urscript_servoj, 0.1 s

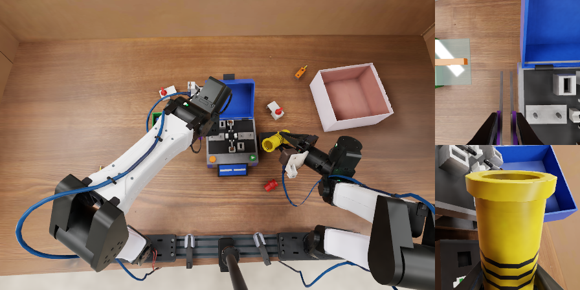R joints -10 86 14 41 -53 -81, 302 -167 94, 65 70 -30, 58 -20 79, 34. L joints -34 99 75 -49 -15 -30, 341 74 131, 39 3 -92, 0 -100 -4, 15. Camera 63 31 787, 31 -1 -95, -1 -100 0
servoj([-0.1697, 1.4957, 0.2416, 0.7197, -0.9283, -1.4207]) # right
rq_move(164) # right
servoj([-0.5945, 1.7221, 1.3149, -0.8501, -0.2532, -0.5319]) # left
rq_move(215) # left

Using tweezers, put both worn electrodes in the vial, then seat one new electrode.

rq_move(197) # right
servoj([-0.7418, 1.8803, 1.5938, -1.0426, -0.2481, -0.7277]) # left
rq_move(221) # left
